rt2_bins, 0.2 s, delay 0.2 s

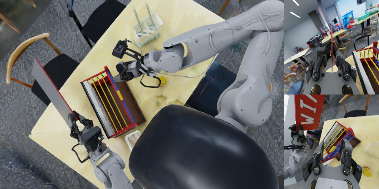R 409 -122 322, 59 60 -53, 29 -78 -56, 52. L 437 99 360, 92 -33 23, -20 -88 -43, 5. Camera 196 -3 1179, 10 -13 -99, -80 -60 0

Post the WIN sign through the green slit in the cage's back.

0 120 119 120 127 120 130 138 127 134 129 118 132 128 255
